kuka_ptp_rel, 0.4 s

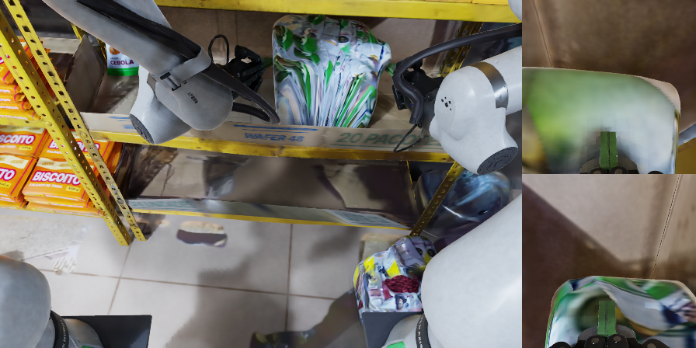R joints 5 17 -16 -148 153 114 -77, 582 -331 661, 95 24 -22, -21 -5 -98, 1. L joints -9 32 -14 -126 -154 120 75, 606 -49 657, 71 -70 -12, 25 9 96, 0. Camera -113 -15 1230, 58 -2 -82, -2 -100 1

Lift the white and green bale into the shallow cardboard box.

R: PTP_REL {A1 0.27, A2 -0.18, A3 -0.23, A4 0.03, A5 -0.01, A6 0.41, A7 0.21}
R: GRIP(0.4)
L: PTP_REL {A1 -0.05, A2 -0.02, A3 0.10, A4 -0.07, A5 -0.03, A6 -0.06, A7 -0.01}
L: GRIP(0.4)
